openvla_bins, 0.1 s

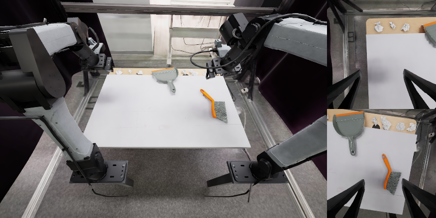R 237 -150 553, -7 22 97, 98 -14 10, 80. L -313 -202 635, 2 17 99, 100 2 -2, 91. Camera 553, 1 -58 -81

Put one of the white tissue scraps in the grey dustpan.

112 127 142 127 126 125 189 127 123 144 129 129 130 220
